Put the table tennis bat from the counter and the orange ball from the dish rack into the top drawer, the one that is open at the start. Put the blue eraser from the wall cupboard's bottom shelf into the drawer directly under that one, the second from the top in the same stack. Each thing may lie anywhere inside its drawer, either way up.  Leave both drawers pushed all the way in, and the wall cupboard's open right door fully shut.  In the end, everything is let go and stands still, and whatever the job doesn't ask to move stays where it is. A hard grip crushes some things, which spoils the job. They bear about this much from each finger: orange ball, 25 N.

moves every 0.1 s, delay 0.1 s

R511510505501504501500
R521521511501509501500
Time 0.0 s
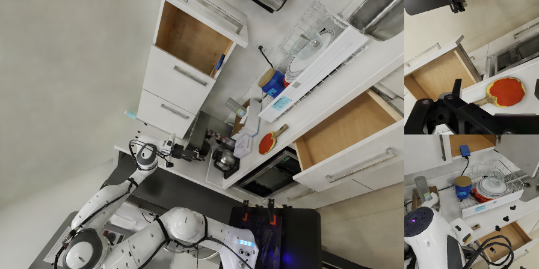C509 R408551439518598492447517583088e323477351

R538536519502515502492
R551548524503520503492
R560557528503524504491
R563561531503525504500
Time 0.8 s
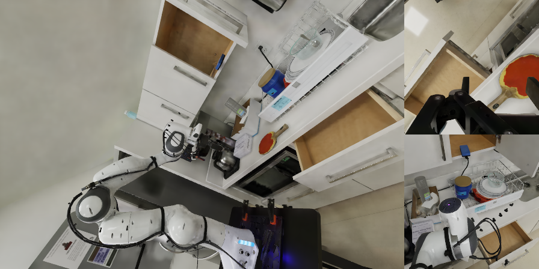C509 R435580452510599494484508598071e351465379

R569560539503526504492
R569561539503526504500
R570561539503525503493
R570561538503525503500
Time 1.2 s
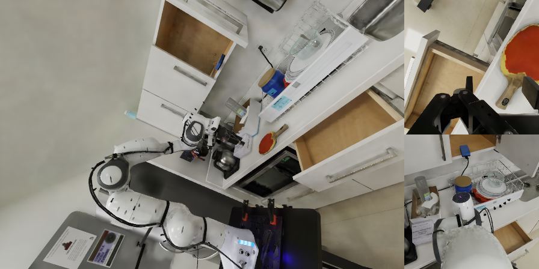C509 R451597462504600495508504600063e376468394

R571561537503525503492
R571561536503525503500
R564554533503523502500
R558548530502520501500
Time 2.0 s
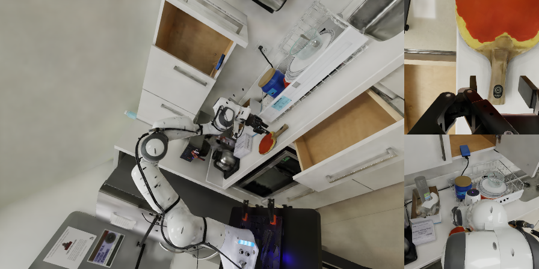C509 R476622475498600499540501592055e406487410

R506496505
R505497503
R503498501
hold
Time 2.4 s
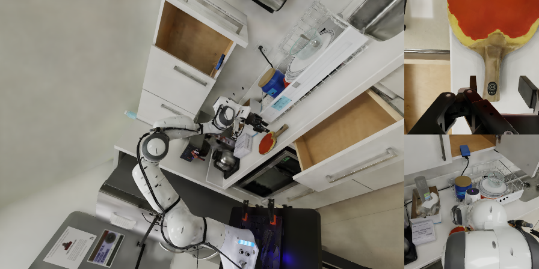C509 R478621476499600500542500591055e407487410

hold
hold
hold
hold
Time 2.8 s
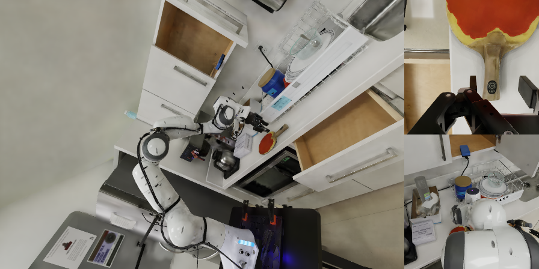C509 R478621476499600499542501591055e407488411

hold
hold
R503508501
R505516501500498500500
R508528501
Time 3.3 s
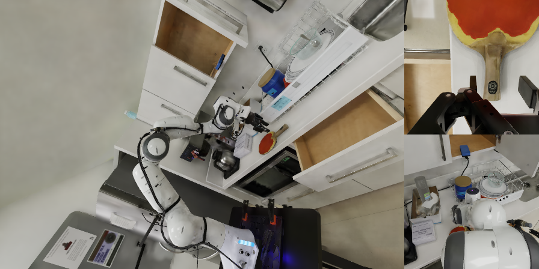C509 R478622476498600499543502590055e408489411

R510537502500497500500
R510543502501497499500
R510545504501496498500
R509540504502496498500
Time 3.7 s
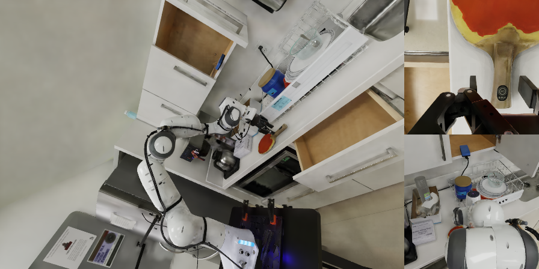C509 R479633475497600498543504590055e412494414

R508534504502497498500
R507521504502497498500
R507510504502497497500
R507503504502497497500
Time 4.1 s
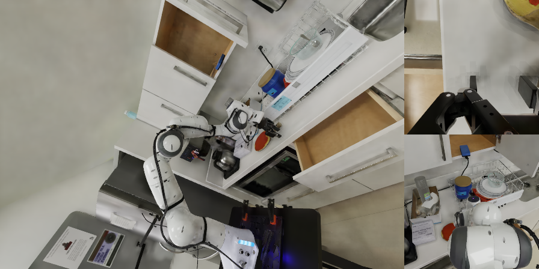C509 R480642475496600498542504590055e415499416

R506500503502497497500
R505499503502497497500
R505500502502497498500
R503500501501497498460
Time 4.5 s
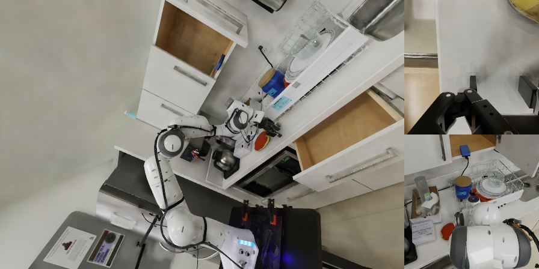C509 R481641476498600499542502591055e415500416

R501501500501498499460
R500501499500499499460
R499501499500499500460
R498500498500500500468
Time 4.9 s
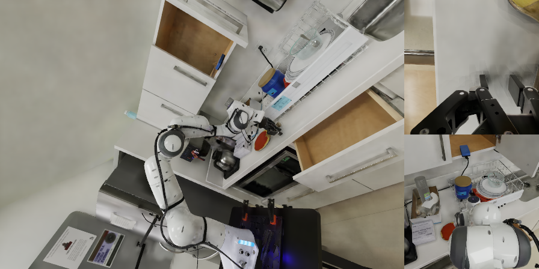C509 R482641477499600499540501592027e415500416

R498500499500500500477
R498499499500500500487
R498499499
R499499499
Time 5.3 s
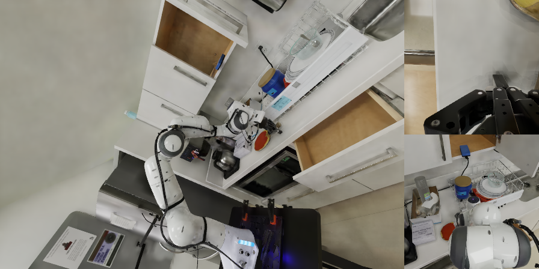C509 R481642477499600499540501592000e415500416

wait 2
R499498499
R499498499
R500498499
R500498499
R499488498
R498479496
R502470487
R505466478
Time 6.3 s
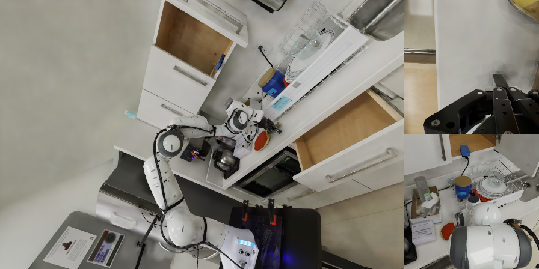C509 R482638476500600500540500592000e414498415

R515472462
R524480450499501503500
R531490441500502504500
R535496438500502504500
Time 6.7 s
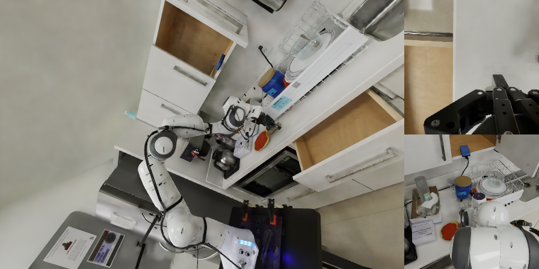C509 R490631464502600499540500592000e413493409

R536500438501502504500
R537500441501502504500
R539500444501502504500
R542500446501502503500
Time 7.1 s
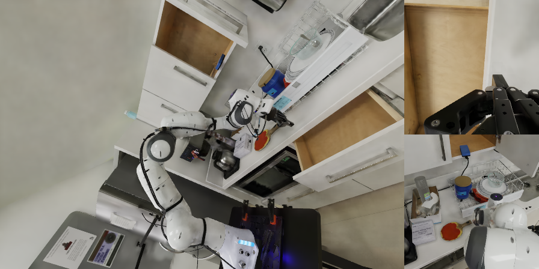C509 R501630444502600498541501591000e417493402

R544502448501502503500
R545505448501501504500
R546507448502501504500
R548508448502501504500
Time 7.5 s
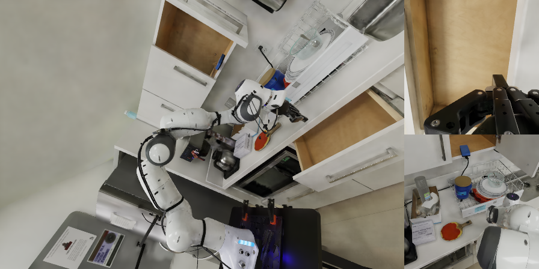C509 R514629425502600497542502591000e421495395

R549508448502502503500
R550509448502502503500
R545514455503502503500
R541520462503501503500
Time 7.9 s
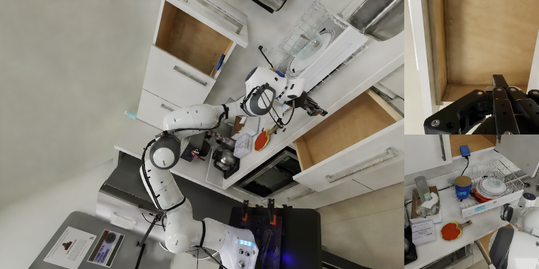C509 R527629407502600497543502590000e426501390

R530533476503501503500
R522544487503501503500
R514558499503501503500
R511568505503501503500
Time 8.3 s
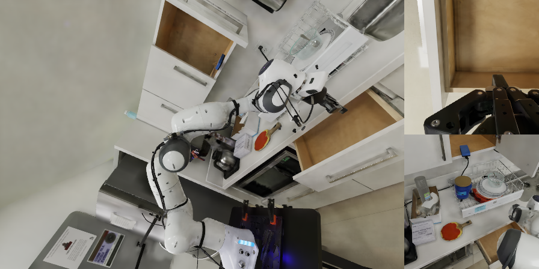C509 R532637399500600497544503590000e431510387

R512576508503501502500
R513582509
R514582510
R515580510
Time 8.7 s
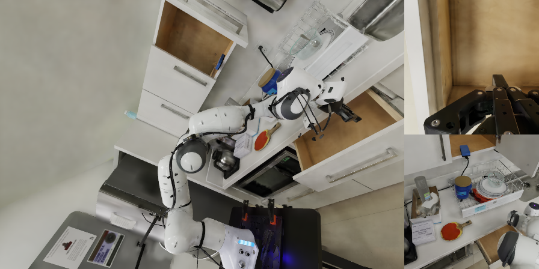C509 R532655400498600497543503590000e436522387

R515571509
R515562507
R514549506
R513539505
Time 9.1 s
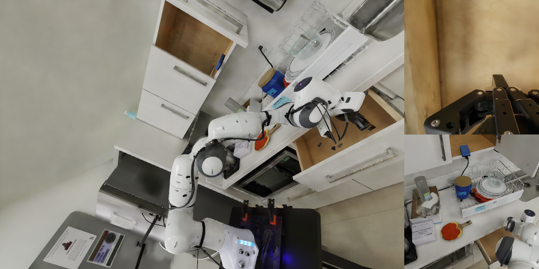C509 R532675401497600498543503590000e439539388

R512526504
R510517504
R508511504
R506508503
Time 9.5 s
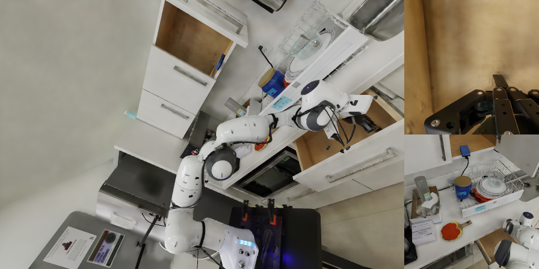C509 R534680401499600498543503590000e439546388

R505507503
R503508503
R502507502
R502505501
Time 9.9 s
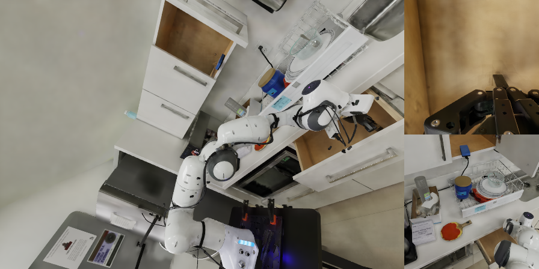C509 R535681402499600499544501590000e439548388

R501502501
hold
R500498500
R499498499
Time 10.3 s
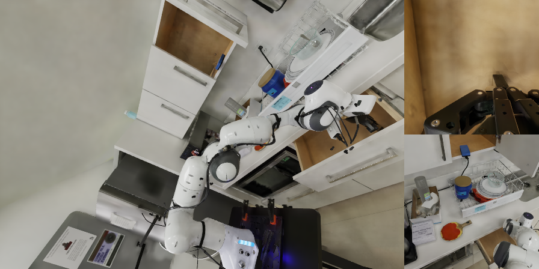C509 R536682402499600500544501590000e439550389

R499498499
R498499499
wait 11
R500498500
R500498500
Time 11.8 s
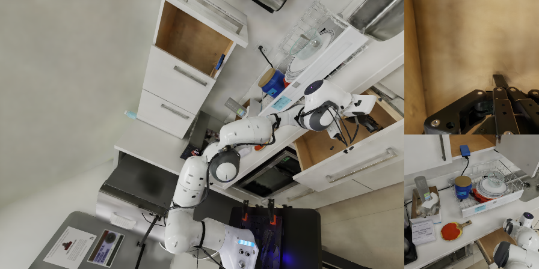C509 R535682402498600499544501590000e439550389

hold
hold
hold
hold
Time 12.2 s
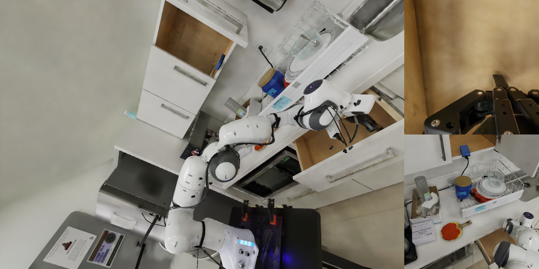C509 R535682402498600499544501590000e439549389

hold
R500484500
R498467501
R496443501
R493423502
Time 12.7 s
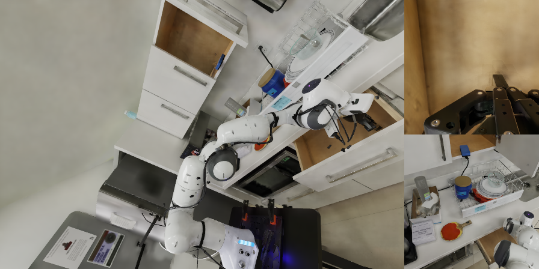C509 R536676402498600499544501590000e438542389

R488412505500500500514
R481408508500500500506
R470412520500500502516
R461416530500500502508
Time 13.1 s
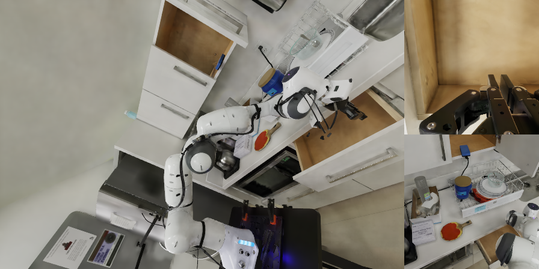C509 R536651404501600500543500590009e435522389

R455423542500501502521
R451428550500502502512
R447443558501502501515
R445455563503502500506
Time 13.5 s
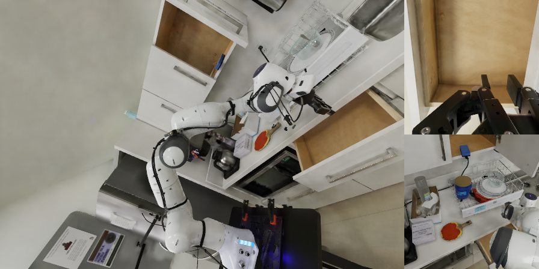C509 R525629417500600500542500591031e426503393

R443472569505502499508
R443484573506502497500
R445491576507502495507
R446494577508502495500
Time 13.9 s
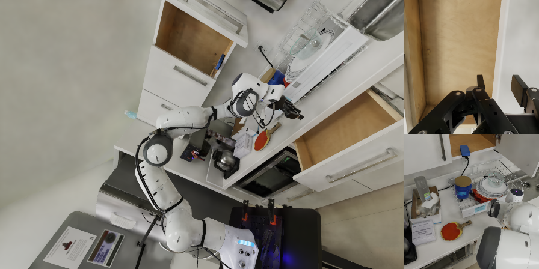C509 R508622439500600505541495591040e416491398

R448493578508502495507
R450491578508502495500
R452490578508503494507
R452490579509503494500
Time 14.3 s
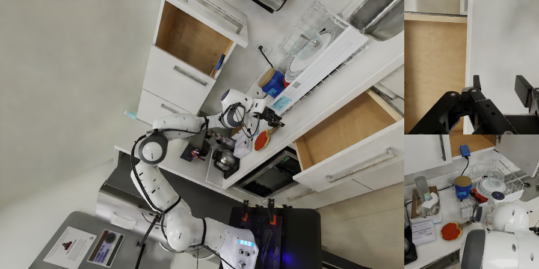C509 R491621462504599513539487591048e409486403

R456493577508503495500
R461497574507502496500
R473501563505503497500
R483504554504503498500
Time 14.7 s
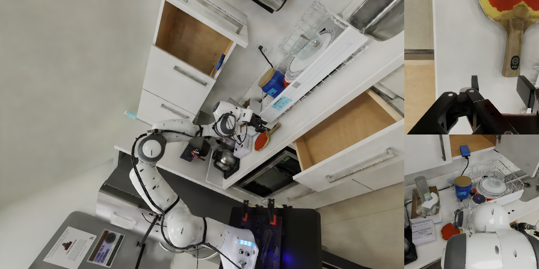C509 R476620483507598519538480590051e404485409

R495505536503503498500
R505505523502503498500
R511505514502503498500
R513504511502503498500
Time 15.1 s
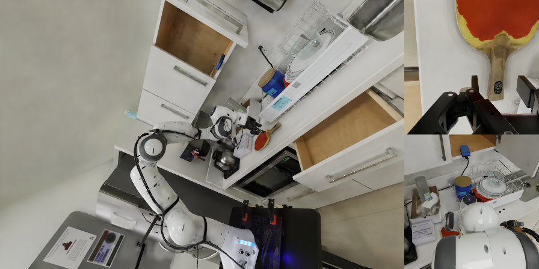C509 R472621489507598520539479590051e403485412

R513503512502502498500
R511503513502502498500
R510503512
R507502510
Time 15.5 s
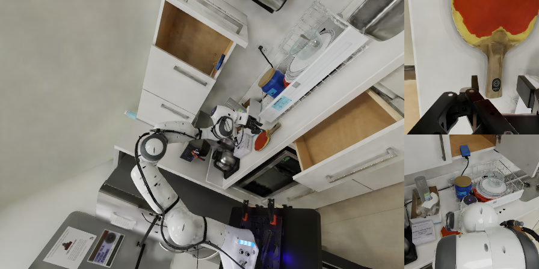C509 R474621490509597521540477589051e403486413

R504502506
R502500503
hold
hold
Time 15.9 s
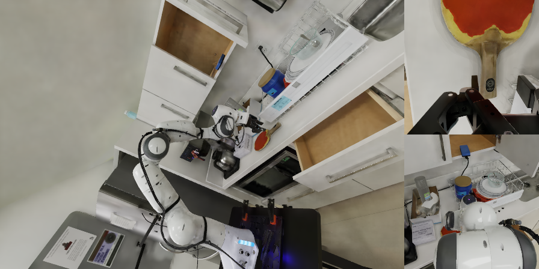C509 R476622492510597521540476588051e405488414

R499498499
R498499498
R498499498
R498499498
R498499498
R498499498
R498499498
R498499498
R498499498
R498499498
R498499498
R499499499
R499498499
hold
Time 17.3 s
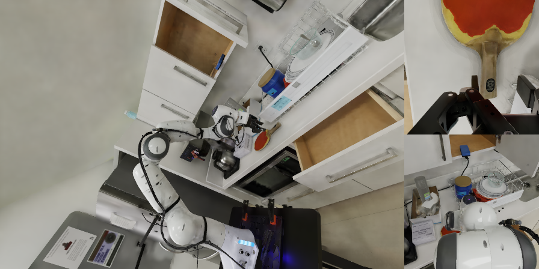C509 R475622492510597521540477589051e404487414

hold
hold
hold
hold
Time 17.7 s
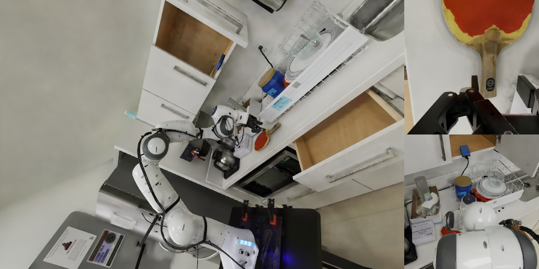C509 R475622491510597521540477589051e404488414

hold
R502509502
R504516503499499500500
R506528506
R509538509
R512544512
R514547515
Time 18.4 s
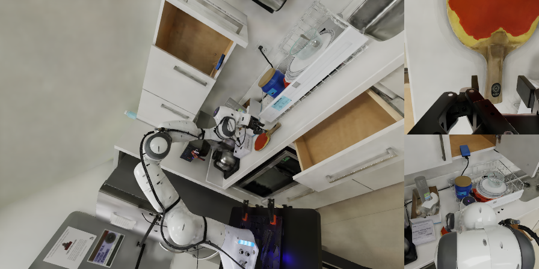C509 R474628491509598520540478589051e407491416

R515543515
R515538515
R514526513
R512517511
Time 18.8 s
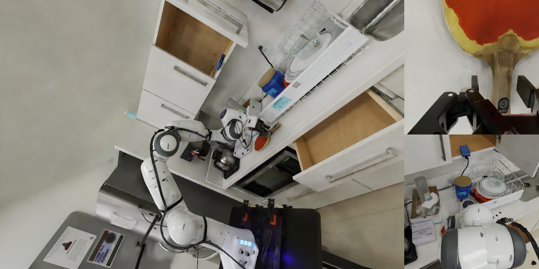C509 R475638493508598520540478589051e410497419

R511510509
R510507507
R509506506
R509507505
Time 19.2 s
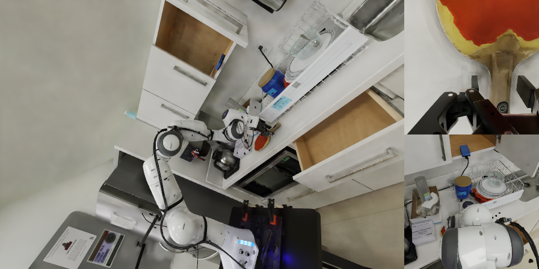C509 R476639494509597521540478589051e411499420

R507507505500499499460
R505506504500499499460
R503504503501500500460
R502501501501500500462
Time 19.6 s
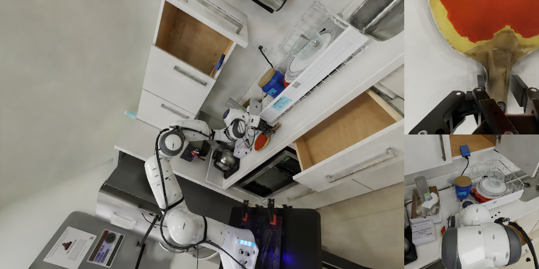C509 R478640496510597521539477589029e412500421

R500503499500500501471
R500503499500500501472
R500503499500500501472
R500503499500500501472
R500503499
R500503499
R500503499
R500503499
R499496497
R498490495
R496481492
R495471489
R494465487
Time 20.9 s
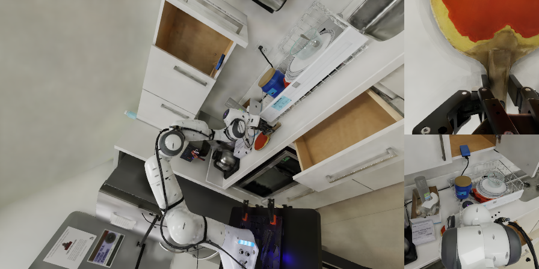C509 R478639496510597521539477589028e411499421

R492460485
R490465486
R488473488
R486481489
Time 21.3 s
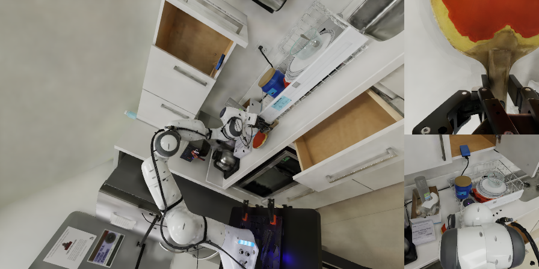C509 R480632495512597522539475589028e410496419

R486487489499499503490
R487489490499499503490
R487489490
R489488492
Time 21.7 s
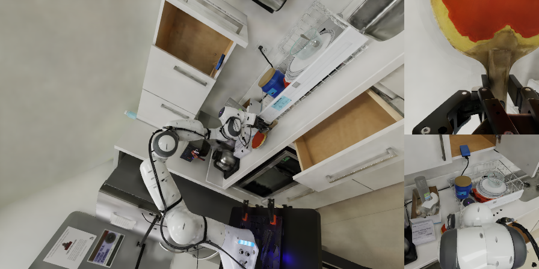C509 R478632493511597521539477589028e409494418

R492489494
R496493497
R498497499
hold
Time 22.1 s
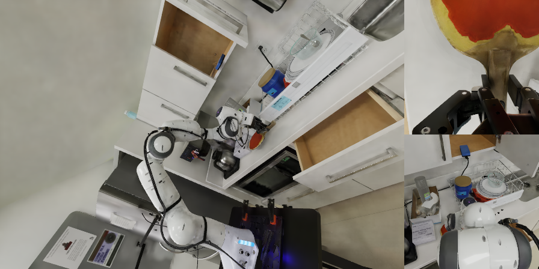C509 R476628492509597521539477589028e407491416

R501504502
R502504502
R503503503
R503503503
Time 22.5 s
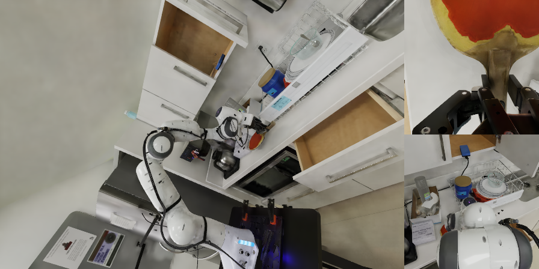C509 R476628491509597521539478589028e407491416

R503503503
R503503503
R503503503
R504502503
R504501503
R503500503
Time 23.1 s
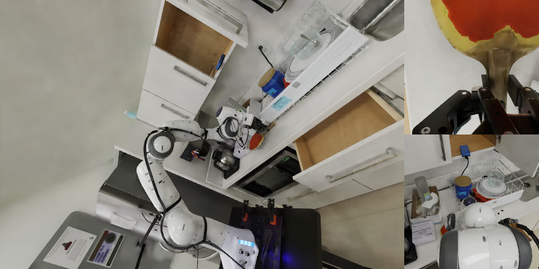C509 R476629491509597521539478589028e408491416

R502500502
hold
hold
hold
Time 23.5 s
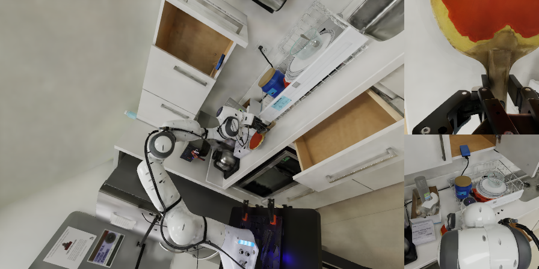C509 R476629492509597521539477589028e408492416

hold
R501498486
R503496473
R511495452
R517493436
R526492426499501501490
R532491423
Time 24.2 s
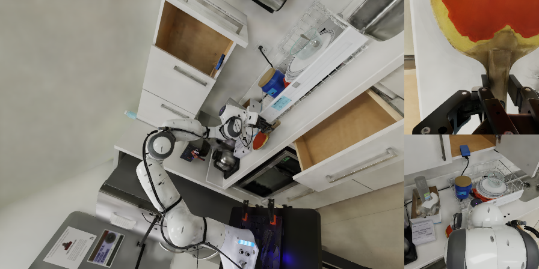C509 R484630478509597520539478589028e411491410

R535492424498501501490
R535494427497501503490
R535495429497500504490
R538495432497500504490
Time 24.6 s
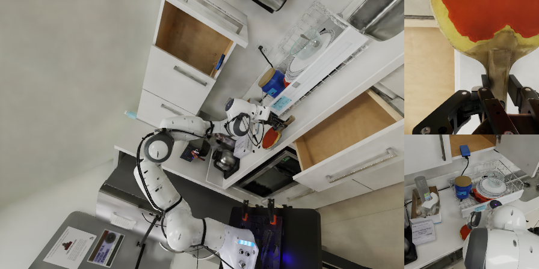C509 R497630455510598518541479589028e415491400

R541495433497500503490
R544498433497500503490
R545502434498501504490
R546504434498501504490
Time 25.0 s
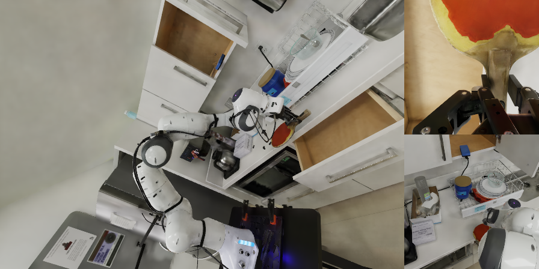C509 R511628434509598516542482589028e419492392

R548505434498501504490
R549505433498500504490
R547508438498500503490
R545511442498500503490
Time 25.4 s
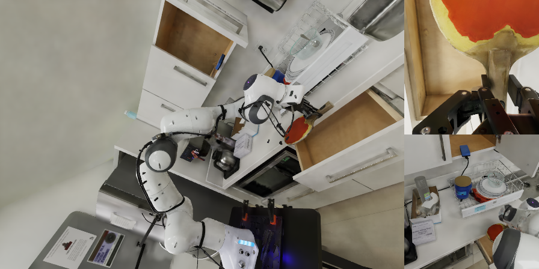C509 R525628414507599513543485589028e424498386

R534523456498500503490
R526534469499500503490
R516549484
R510560493
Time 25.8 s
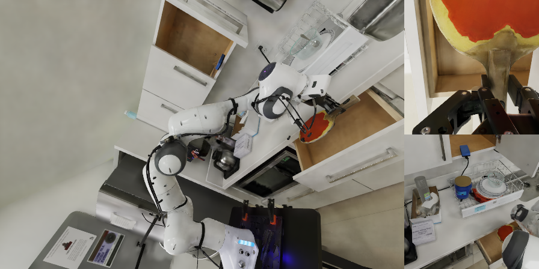C509 R534635402506599513544486589028e430508382

R507570499
R508575501
R509577502
R510577503
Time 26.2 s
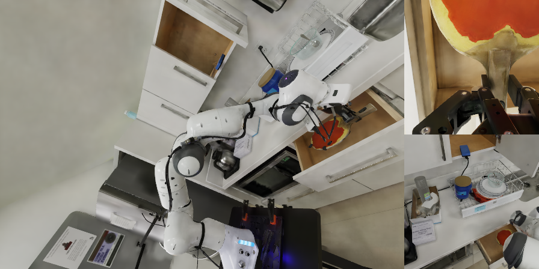C509 R533656402504599513544486589028e436522382

R510568502
R511559501
R511544500
R512533499
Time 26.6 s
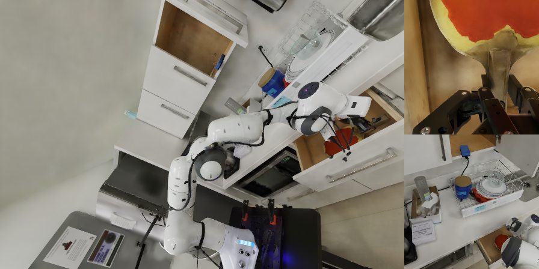C509 R533675403503599514544486589028e439537383

R511519499
R509509498
R507503498
R503503497
